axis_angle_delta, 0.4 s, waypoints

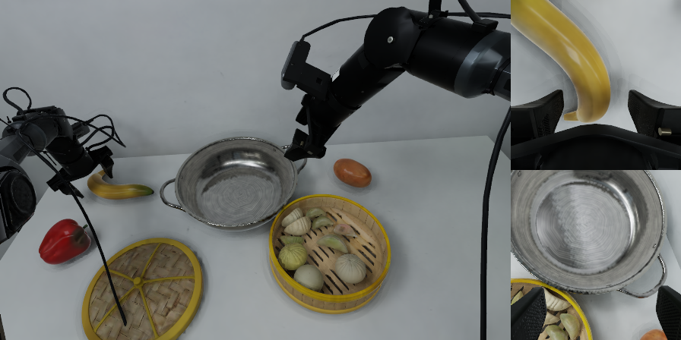R 421 -29 225, 33 45 -83, 93 -32 19, 76. L 517 462 38, 22 13 -97, -72 69 -7, 73. Camera 22 25 542, 71 4 -70, -1 -100 -7

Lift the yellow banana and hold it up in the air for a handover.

right position: 0.0 0.0 0.0; rotation: 0.32 -0.89 -0.33 0.2; gripper: 7.6
left position: 0.2 0.1 -1.8; rotation: -0.43 -0.74 -0.52 0.7; gripper: 7.2
